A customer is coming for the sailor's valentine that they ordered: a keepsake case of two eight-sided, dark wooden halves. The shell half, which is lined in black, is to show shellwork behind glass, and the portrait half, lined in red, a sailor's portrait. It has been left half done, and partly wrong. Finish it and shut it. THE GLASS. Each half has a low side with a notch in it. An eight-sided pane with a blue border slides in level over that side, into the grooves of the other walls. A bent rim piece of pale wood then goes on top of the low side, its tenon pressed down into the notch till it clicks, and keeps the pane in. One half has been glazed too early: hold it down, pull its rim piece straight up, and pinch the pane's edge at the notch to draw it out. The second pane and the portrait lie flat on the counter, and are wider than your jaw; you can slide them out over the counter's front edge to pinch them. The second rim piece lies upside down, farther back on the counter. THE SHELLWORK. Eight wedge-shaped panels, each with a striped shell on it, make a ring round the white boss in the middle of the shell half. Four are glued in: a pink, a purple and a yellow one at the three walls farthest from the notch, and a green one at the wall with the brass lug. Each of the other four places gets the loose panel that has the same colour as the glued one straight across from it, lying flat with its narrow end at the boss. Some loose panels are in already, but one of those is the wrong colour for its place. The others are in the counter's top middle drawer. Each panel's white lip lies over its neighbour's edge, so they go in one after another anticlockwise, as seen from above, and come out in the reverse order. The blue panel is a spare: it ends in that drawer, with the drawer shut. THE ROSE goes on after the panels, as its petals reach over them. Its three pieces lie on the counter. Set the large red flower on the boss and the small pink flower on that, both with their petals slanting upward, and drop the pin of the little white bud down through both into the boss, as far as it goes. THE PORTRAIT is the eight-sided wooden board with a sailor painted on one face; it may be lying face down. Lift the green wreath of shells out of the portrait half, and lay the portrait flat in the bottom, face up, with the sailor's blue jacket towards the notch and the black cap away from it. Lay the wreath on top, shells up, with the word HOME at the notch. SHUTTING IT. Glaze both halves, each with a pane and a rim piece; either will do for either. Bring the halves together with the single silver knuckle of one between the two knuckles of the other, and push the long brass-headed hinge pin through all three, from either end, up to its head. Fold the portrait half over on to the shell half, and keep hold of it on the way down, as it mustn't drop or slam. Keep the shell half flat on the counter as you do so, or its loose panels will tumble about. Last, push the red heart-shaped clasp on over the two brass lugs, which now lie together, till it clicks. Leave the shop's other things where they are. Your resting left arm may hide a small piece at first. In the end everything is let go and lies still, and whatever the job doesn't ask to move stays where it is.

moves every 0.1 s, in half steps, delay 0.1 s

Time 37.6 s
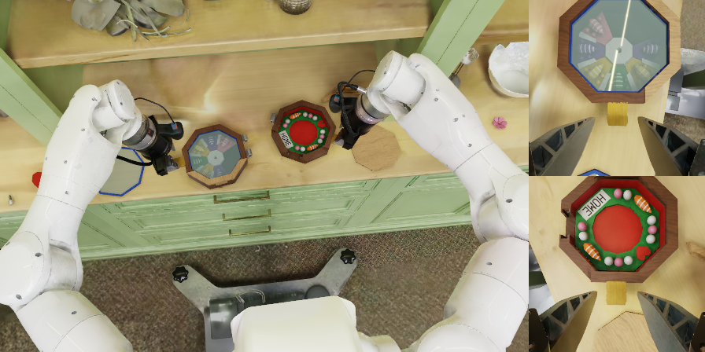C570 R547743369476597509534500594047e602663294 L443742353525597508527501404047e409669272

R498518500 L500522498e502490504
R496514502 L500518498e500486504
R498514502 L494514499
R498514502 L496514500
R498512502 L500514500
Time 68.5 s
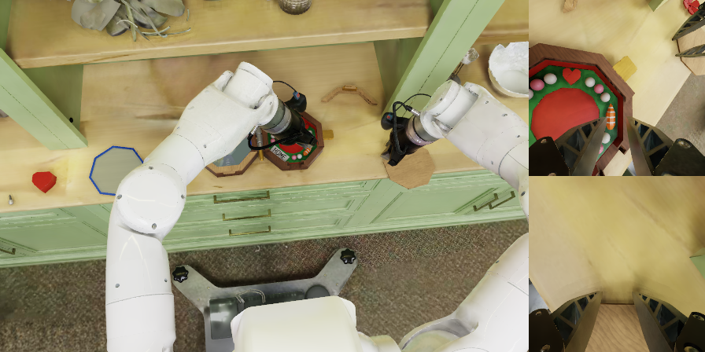C570 R581757364479597512550500587036e606641290 L527743363549587503570463440021e453656296

R518504486 Le514482502
R513504489 Le516478502
R507504493 L496500502
R505504492
R505504492e509506495
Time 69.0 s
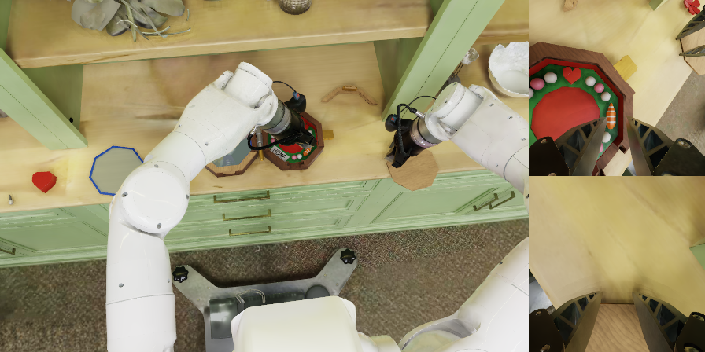C570 R583757363479597512550500587036e608641289 L527743363549587503571462440021e454653296

R505504494
R500504496
R500504496
R501504494
R501504494
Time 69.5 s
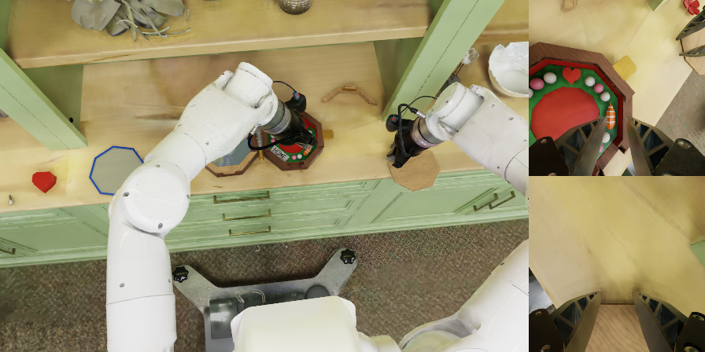C570 R583757363479597512550500586036e608641288 L527743363549587503571462440021e455653296

R501504494
R499484494
R497466494
R502442484502502504500
R507428469503504506500
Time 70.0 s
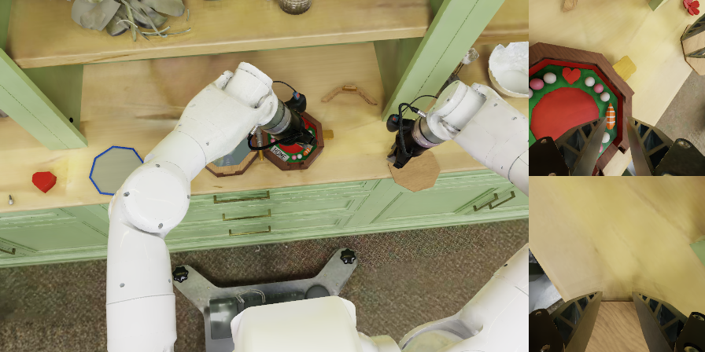C570 R583753361479597511550501586036e611640286 L527743363549587503571462440021e455653296

R514442467507516525500
R509456477510526541500
R519470478509532547500
R514472481511532547500
R516474482511534549500e545560402
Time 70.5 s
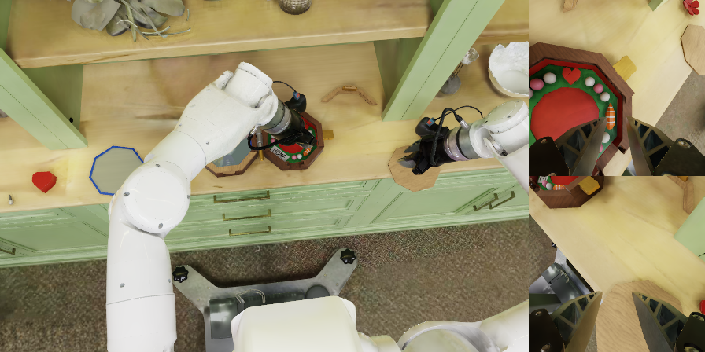C570 R587742353456587523564513576036e624643266 L527743363549587503571462440021e455653296

R516474482511534549500
R520484480511534549492
R521490478511532547492
R527500475507536545489
R527504473503538543493
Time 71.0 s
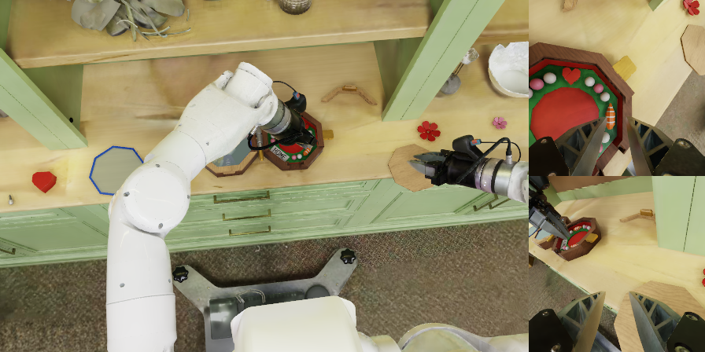C570 R590737349433557547573538557027e631654246 L527743363549587503571462440021e455653296

R528508469496542536495
R526506467491546531500
R524502468487548529500
R523500472485550527500
R521504472485550527500
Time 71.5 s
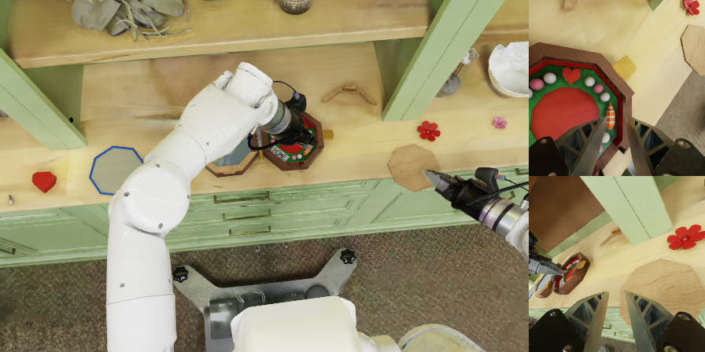C570 R598739342443542571575563522021e630661226 L527743363549587503571462440021e455653296

R521510470487548527500e480504427
R517518474489542531500e485502454
R515526477492536533500
R510536485500528540500
R504536496507522545500
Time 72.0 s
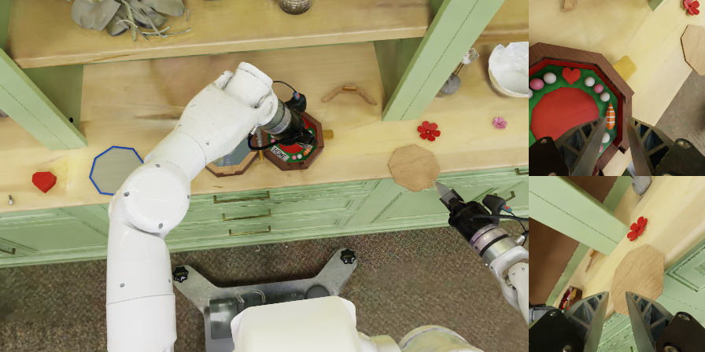C570 R602743336462536585555583489021e626667212 L527743363549587503571462440021e455653296

R506544505513516550500
R501546508516512554500
R499548512518510554500
R498546516520512555500
R500528516513508532500
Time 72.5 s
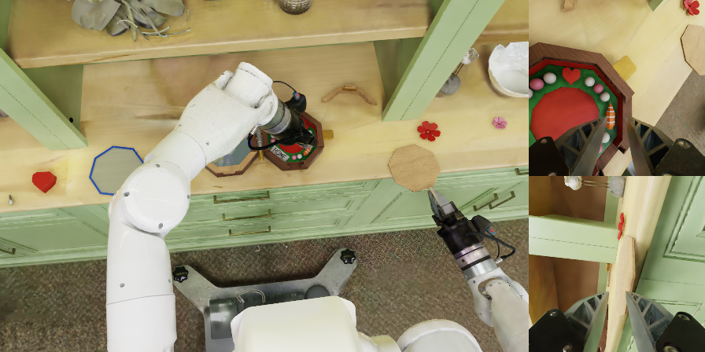C570 R603754336463507593509600496021e620686217 L527743363549587503571462440021e455653296

R501510512503504508500
R503492508
R502494504
R502494502
R502496502
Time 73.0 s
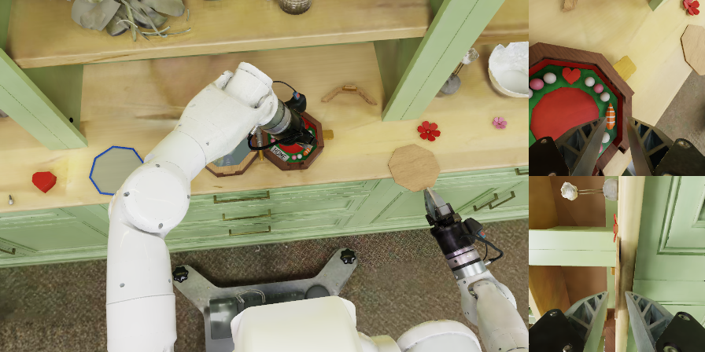C570 R602757337465501594500600499021e615695220 L527743363549587503571462440021e455653296

hold
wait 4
R497500510
R494500517
R494498519
R497502510
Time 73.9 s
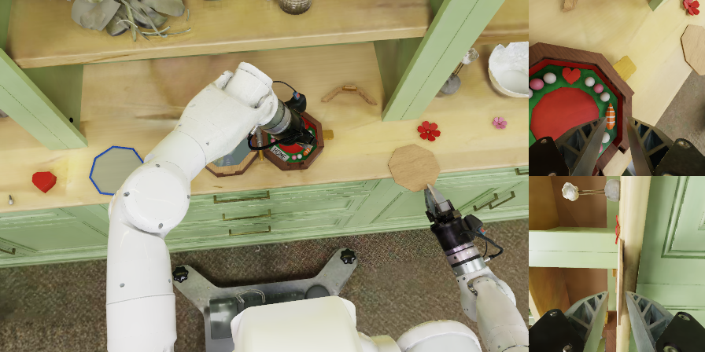C570 R602756339465500594501600500021e615696220 L527743363549587503571462440021e455653296

R497502508
R493504509
R493502511
R495502508
R495502506
